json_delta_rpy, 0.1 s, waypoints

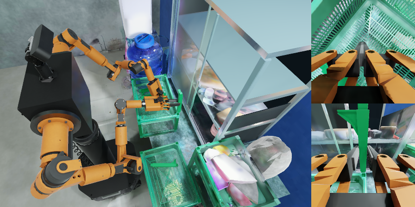R 556 -29 374, 98 -9 -17, -9 -100 1, 19. L 507 101 210, 24 -33 -91, -82 -57 -1, 0. Camera 271 -599 1195, 16 58 -80, 96 -27 0

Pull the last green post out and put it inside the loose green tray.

{"right": {"position": {"x": -0.1, "y": -0.4, "z": 10.2}, "rotation": {"roll": 0.4, "pitch": 0.7, "yaw": 0.0}, "grip": 0.00}, "left": {"position": {"x": 1.0, "y": -0.9, "z": 6.8}, "rotation": {"roll": 0.8, "pitch": 0.7, "yaw": -0.3}, "grip": 0.01}}
